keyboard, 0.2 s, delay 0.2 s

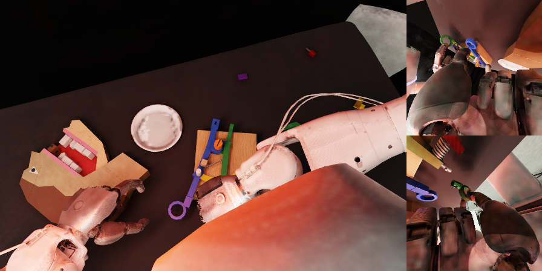R 23 715 56, -10 95 -29, 99 10 -2, 7, tips -45 -86 191, -46 -103 194, -28 -77 96, -8 -81 89, 9 -88 81. L -138 704 113, 55 82 15, -20 -5 98, 56, tips -60 60 197, -58 127 198, -29 79 95, -10 81 92, 9 87 82. Camera 801, 0 93 37, 100 0 0

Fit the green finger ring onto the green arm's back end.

R> d2 f3 w1 e1 x7 L> d19 f13 s1 i1 q1 l3 z2
